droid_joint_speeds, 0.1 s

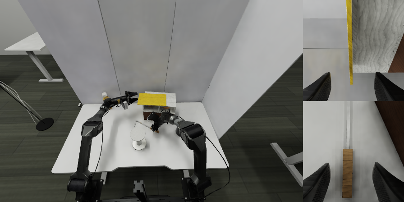R joints 24 120 -75 22 32 -54, 404 -81 63, 24 36 -90, 85 -52 2, 53. L joints -4 148 -126 82 -68 21, 578 64 221, 33 -95 0, 1 1 -100, 53. Camera -106 -50 901, 68 -1 -73, -1 -100 0

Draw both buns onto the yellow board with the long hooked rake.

[-0.02, -0.02, 0.01, 0.00, 0.01, -0.01, 0.49, 0.00, 0.00, 0.00, 0.00, 0.00, 0.00, 0.49]
